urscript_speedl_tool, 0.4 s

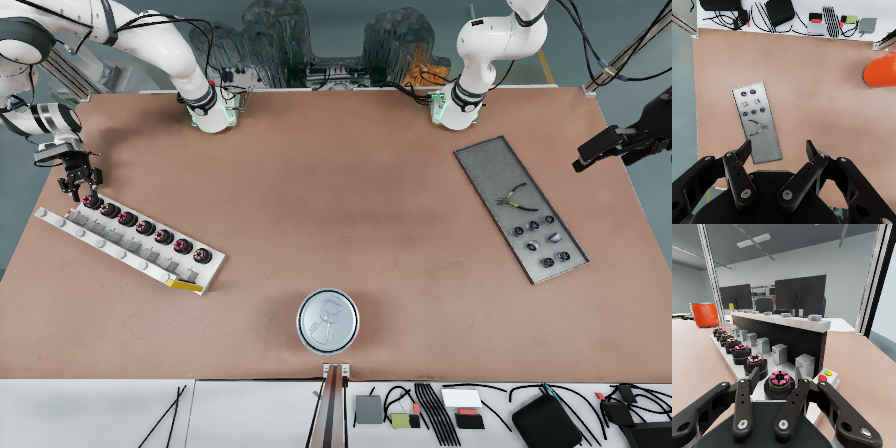R -951 866 420, 35 20 -91, -93 0 -36, 61. L 484 429 266, 4 100 -2, -99 4 -11, 88. Camera 943, -2 94 33, 100 2 0

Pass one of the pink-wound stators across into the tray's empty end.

speedl(in_tool([0.000, 0.000, 0.000, -0.01, 0.00, 0.00]), a=5) # right
rq_move(81) # right
speedl(in_tool([0.000, 0.000, 0.000, 0.00, 0.00, 0.00]), a=5) # left
rq_move(2) # left
